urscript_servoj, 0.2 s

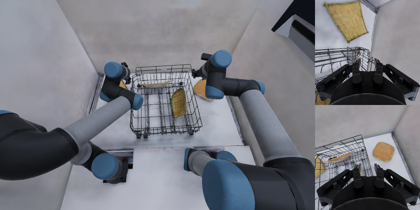R joints -189 -108 120 -131 -86 5, 479 -229 331, 49 -1 -87, -20 -97 -11, 45. L joints -209 -96 124 -156 -74 -121, 556 225 289, 65 -5 -76, 76 15 64, 45. Camera -93 39 934, 53 -1 -85, -2 -100 -1
servoj([-3.3036, -1.8809, 2.0964, -2.2919, -1.4954, 0.0871]) # right
rq_move(121) # right
servoj([-3.6464, -1.6819, 2.1678, -2.7185, -1.3000, -2.1185]) # left
rq_move(119) # left

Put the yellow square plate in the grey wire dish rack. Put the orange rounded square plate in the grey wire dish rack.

rq_move(120) # right
servoj([-3.5271, -1.5906, 2.3066, -2.7587, -1.2719, -2.2380]) # left
rq_move(120) # left
